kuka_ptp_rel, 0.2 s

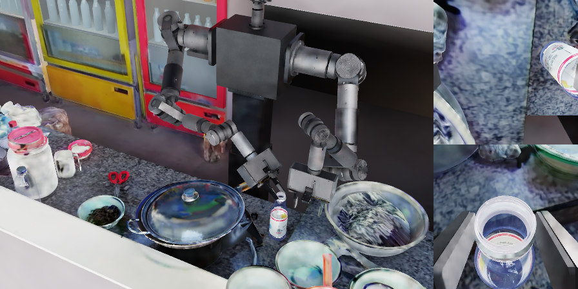R joints 153 -112 -149 -56 55 52 -12, 411 295 236, 23 78 -58, 96 -28 0, 34. L joints -124 -76 113 -114 -36 135 -41, 459 417 257, 2 -2 -100, 1 -100 2, 80. Camera 1718 737 1381, -73 -39 -56, -47 88 0

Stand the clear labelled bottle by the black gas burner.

R: PTP_REL {A1 -0.01, A2 -0.03, A3 -0.23, A4 0.11, A5 0.07, A6 -0.24, A7 0.18}
R: GRIP(20.4)
